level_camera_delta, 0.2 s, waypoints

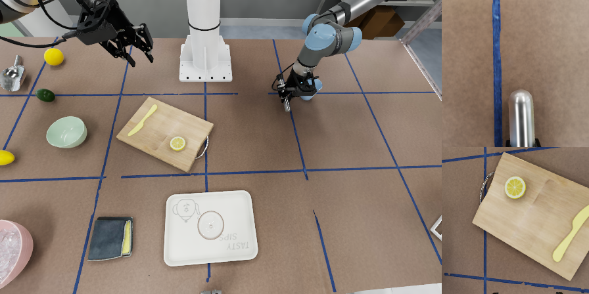R -228 422 484, 26 97 2, -97 26 -4, 60. L 332 669 554, 0 100 -1, -100 0 -4, 25. Camera 703, 4 91 42, 100 -5 0

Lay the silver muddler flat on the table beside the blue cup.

R500500500500500500499 L502515501500500500475
